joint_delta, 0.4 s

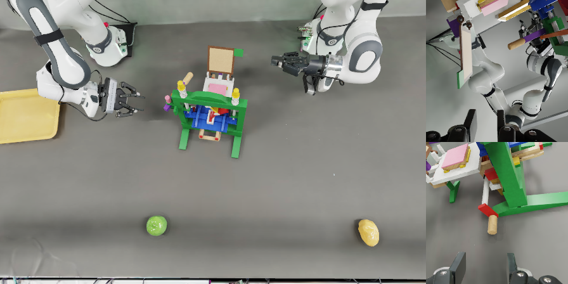R joints 50 -4 -39 -154 67 129 -113, 350 -288 145, -12 74 -66, 93 -16 -34, 43. L joints 19 -4 -21 -165 -84 86 5, 244 236 259, -17 -98 0, 90 -16 40, 22. Camera 827 39 1061, -32 -4 -95, 0 100 -4

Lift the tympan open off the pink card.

R500505500502501498498501 L500500500500500500504501
